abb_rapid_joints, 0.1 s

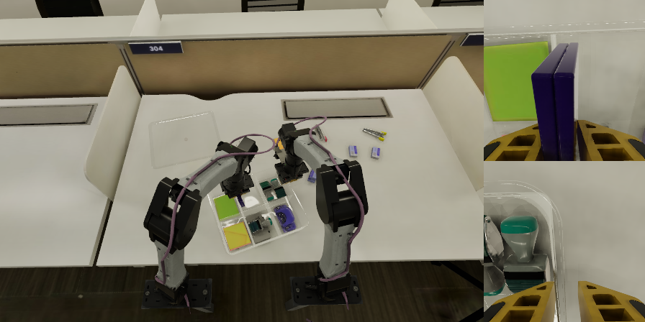R joints 12 116 87 -62 -2 -7, 363 -149 58, -3 2 -100, 31 -95 -3, 15. L joints -32 110 83 -62 2 -50, 304 37 80, 1 -3 -100, 31 -95 4, 17. Camera -91 14 915, 54 1 -84, -2 -100 -2
T_ROB_R: MoveAbsJ [11.7,116.3,86.7,-62.1,-1.6,-6.5], vmax, fine, tool0;
T_ROB_R: g_MoveTo 15.5;
T_ROB_L: MoveAbsJ [-31.5,109.8,82.8,-61.7,1.6,-49.9], vmax, fine, tool0;
T_ROB_L: g_MoveTo 17.0;

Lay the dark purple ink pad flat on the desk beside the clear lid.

T_ROB_R: MoveAbsJ [12.7,115.8,88.4,-63.9,-0.3,-5.5], vmax, fine, tool0;
T_ROB_R: g_MoveTo 35.5;
T_ROB_L: MoveAbsJ [-32.0,111.4,85.1,-65.3,0.2,-50.3], vmax, fine, tool0;
T_ROB_L: g_MoveTo 4.0;
